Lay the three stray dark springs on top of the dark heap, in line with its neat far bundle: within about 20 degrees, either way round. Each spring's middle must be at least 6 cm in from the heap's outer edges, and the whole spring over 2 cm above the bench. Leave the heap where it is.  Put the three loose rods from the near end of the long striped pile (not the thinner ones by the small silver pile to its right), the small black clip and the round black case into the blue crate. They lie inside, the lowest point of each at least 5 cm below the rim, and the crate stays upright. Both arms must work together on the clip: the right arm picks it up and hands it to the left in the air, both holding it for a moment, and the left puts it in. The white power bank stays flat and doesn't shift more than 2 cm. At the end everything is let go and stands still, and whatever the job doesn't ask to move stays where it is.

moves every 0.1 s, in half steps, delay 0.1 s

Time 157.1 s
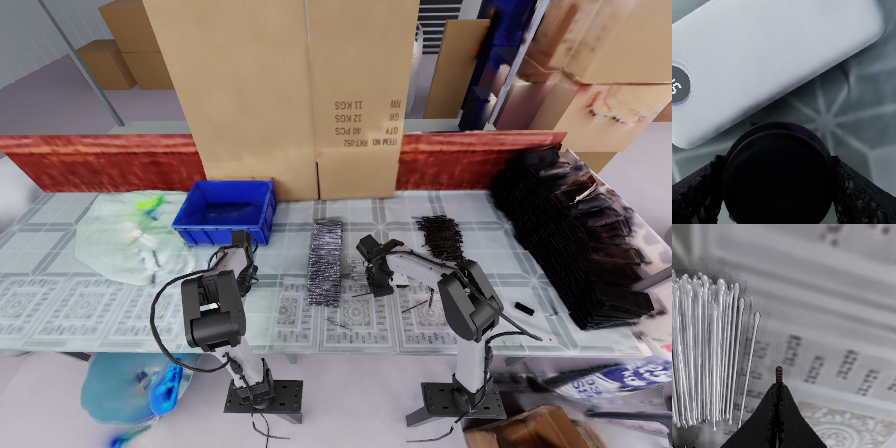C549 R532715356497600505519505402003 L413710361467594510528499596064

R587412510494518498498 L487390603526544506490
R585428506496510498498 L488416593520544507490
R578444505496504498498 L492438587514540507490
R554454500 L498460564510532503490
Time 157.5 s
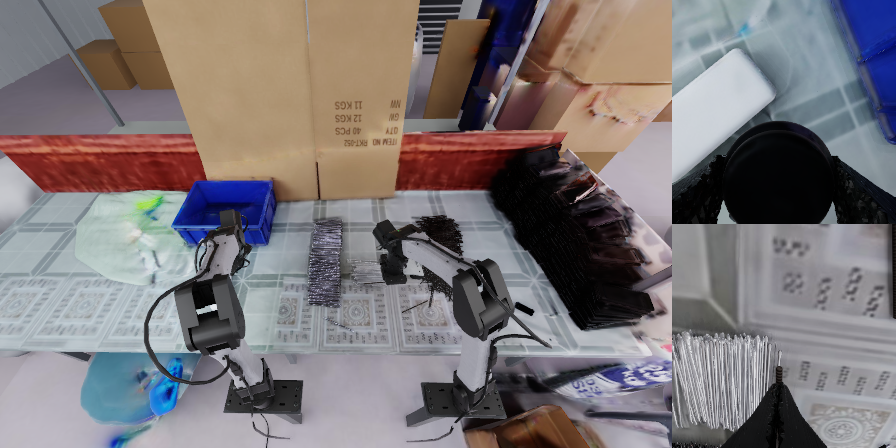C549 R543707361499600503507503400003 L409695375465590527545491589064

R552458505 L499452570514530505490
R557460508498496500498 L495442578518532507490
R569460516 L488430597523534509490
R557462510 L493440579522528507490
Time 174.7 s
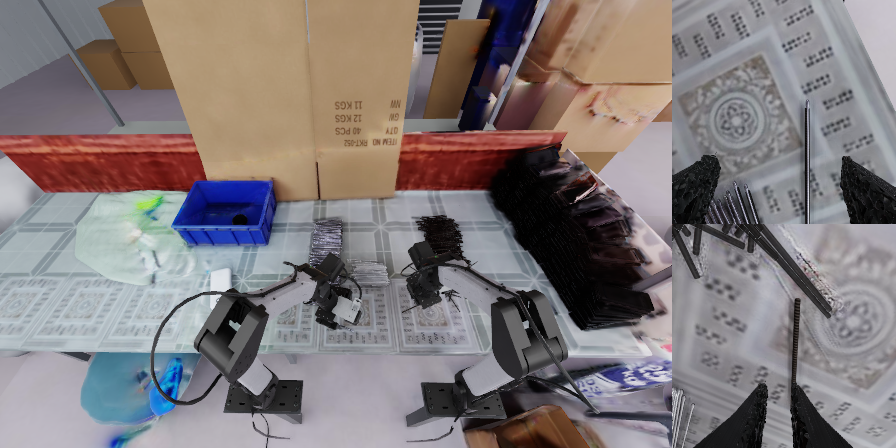C549 R563712346497600509538509408018 L504710331542590491455512412077

R495486508508500501500 L504494494
R497488508508500501500 L502496496
R499492508506502502500 L500496496
R500496506 L500496498
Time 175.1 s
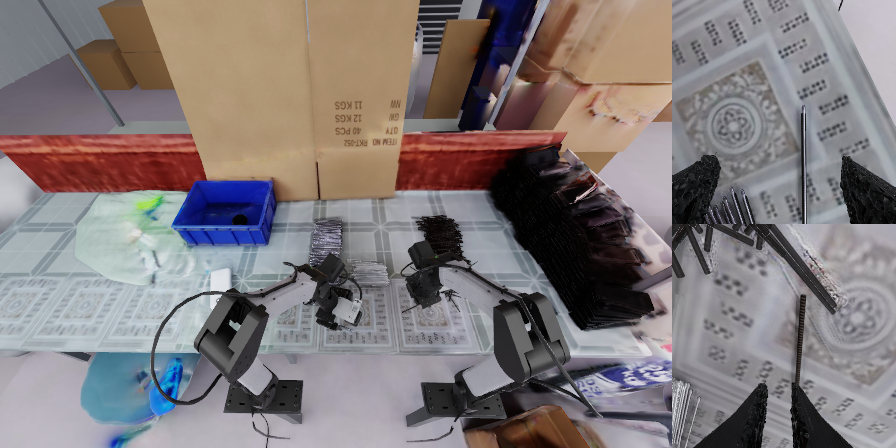C549 R562711346496599511539512409018 L504710331542590490455512412077

L500496498
L500494498
R504512500496502498514 L502508494496498502460
R504524498492504497514 L503522490490496505460
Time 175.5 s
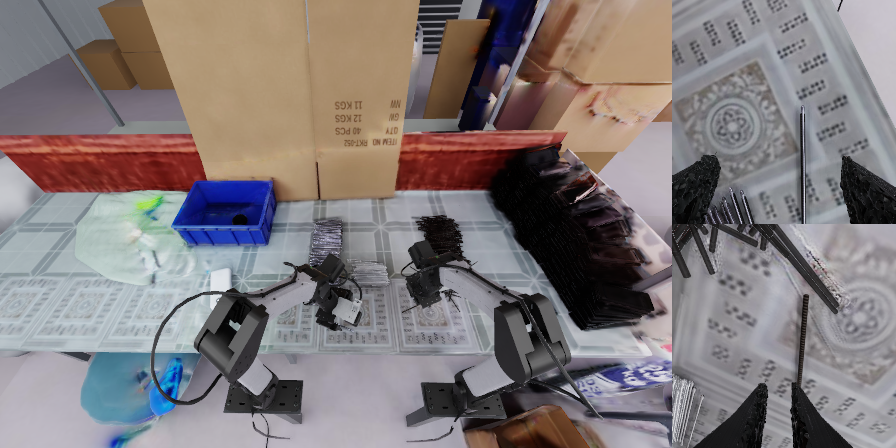C549 R562711346496599512539512409021 L504710331543590490454512412069

R506538494486504495507 L503536488487496509474
R507548491482504495500 L499544486483494511495
R507548489482504495500 L497540488485494511500
R507540491486504495500 L495530490487494509500
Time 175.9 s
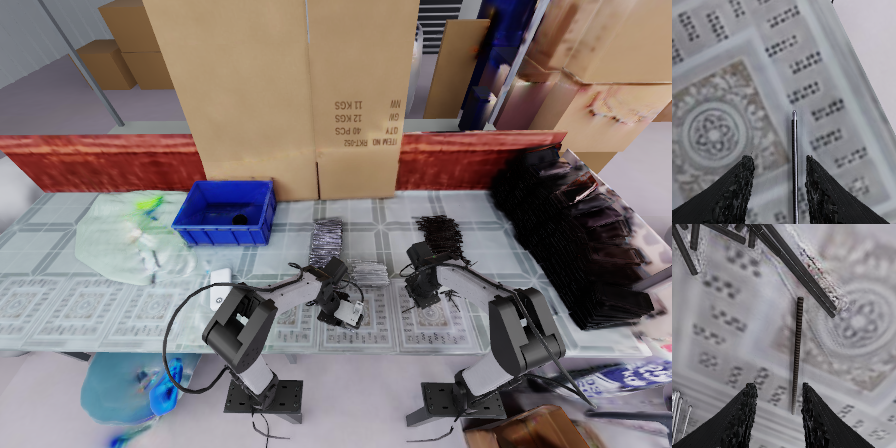C549 R563715345498600506539506408031 L505716329539591485454505411035

R505534492488504497500 L495524492491494509500
R507534489488504495500 L495522492490494507500
R507534488486504495500 L496522494490496507500
R507534486486504495500 L494524494490496507500
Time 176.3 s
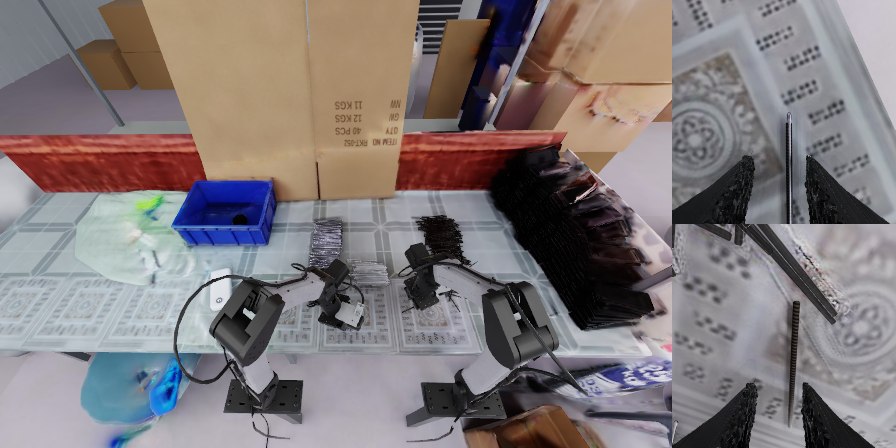C549 R563717345499600504539504408031 L505719328537591482454501411035

R509534485486504495500 L493524492491496509500
R507530488488504495500 L491520493491496509500
R507526489488504497500 L490520495493496509500
R507522489490504497500 L490520495493496509500
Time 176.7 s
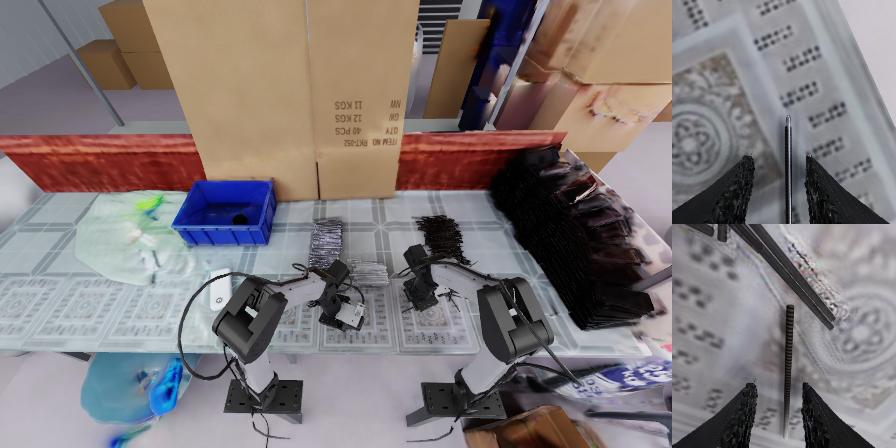C549 R563719345500600501539501408031 L505719328537591481454500411035

R507518491492504497500 L488520495493496511500
R505518492492504497500 L488520495493496511500
R507518491492504497500 L488520495493496511500
R505518492492504497500 L488520495493496511500
R507518491492504497500 L488520495493496511500
R507518491492504497500 L488520495493496511500
R507518491492504497500 L488520495493496511500
R505518492492504497500 L488520495493496511500
R505518492492504497500 L488520495493496511500
R505516492492504499500 L488520495493496511500
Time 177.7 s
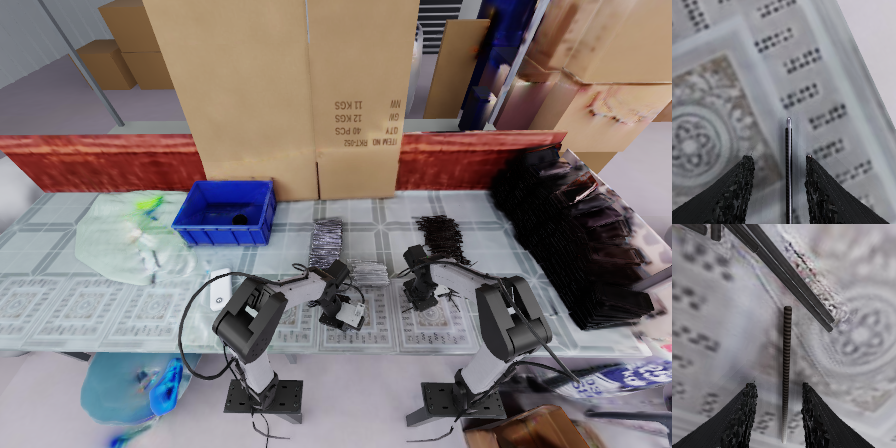C549 R563720344500600500539500408031 L505719328538591481454500411035

R505516492492504499500 L488520495493496511500
R505516492492504499495 L488520495493496511495
R503516492492502499495 L488520495493496511495
R503516492492502499491 L486520493493496511491
R503516492492502499491 L485520491491496511491
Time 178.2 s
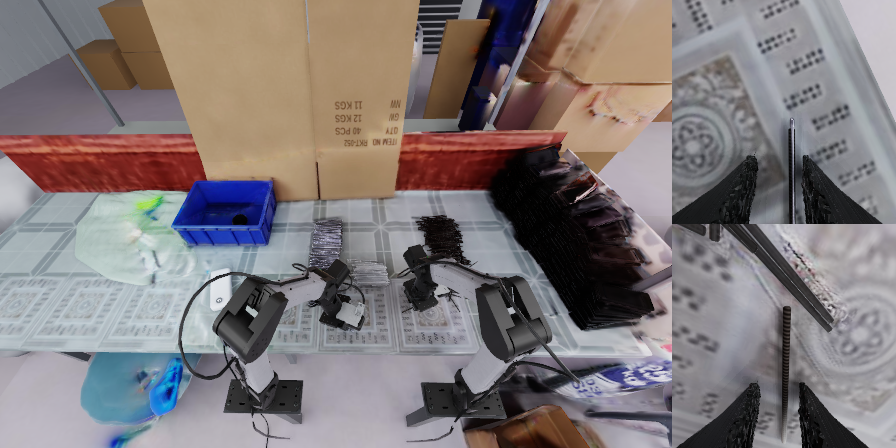C549 R563720344500600500539500408025 L506719328538590481454501411028

R503516492492502499491 L483520489491496513491
R503516492492502499491 L483520489491496513491
R503516490492502499491 L481520489491496513491
R503514490492502499493 L481520489491496515492
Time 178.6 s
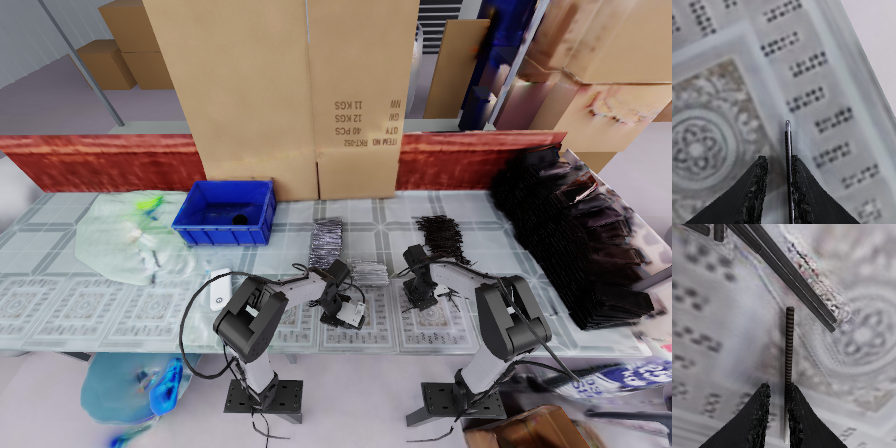C549 R563720345500600500539500408011 L506719328539590481454501411015

R503514488492502499495 L479520489491496515493
R505514486492502499495 L479520487491496515494
R505514486492502499495 L477520487491496515495
R505516484492502497500 L477520487491496517495
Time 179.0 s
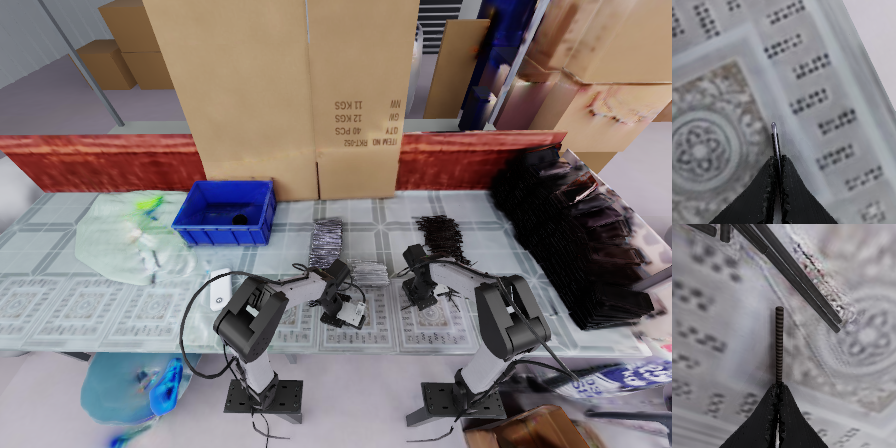C549 R563720345500600500539500408003 L507719329540590482454502411003

R505514484492502497500 L477522485491496517500
R505514484492502497500 L475522486489496517500
R507514484492502497506 L475520486489496517500
R507514486492502497500 L475520486491496517506
R507516484492502497500 L475520486491496517500
R507514486492502497500 L475522486489496517500
R507516484492502497500 L475522486489496517500
R507514486492502497500 L475520486491496517500
R507514484492502497500 L475520486491496517500
R507514486492502497500 L475522486489496517500
R507516484492502497500 L475522486489496517500
R507514484492502497500 L475522486489496517500
R507508486492504497500 L475492488495492518500
R509500487492506497500 L475462488499488522500
